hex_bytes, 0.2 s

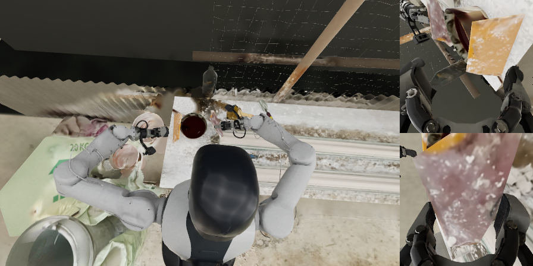R 126 1083 404, -86 50 9, 49 79 36, 86. L -192 1033 340, 85 50 16, -51 85 9, 101. Camera 1172, 1 95 32, 100 -1 0

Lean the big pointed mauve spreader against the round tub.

83F81C8C48768338046A3800800800800800800266
